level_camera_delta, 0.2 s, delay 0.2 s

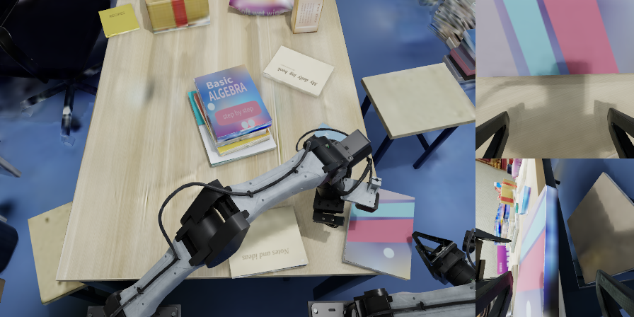R 433 825 207, -50 36 79, 46 88 -12, 82. L 234 788 290, 36 93 -10, -28 0 -96, 97. Camera 842, -1 88 47, 100 1 0

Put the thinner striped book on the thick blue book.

R462501508500501500499 L461491508498491504501
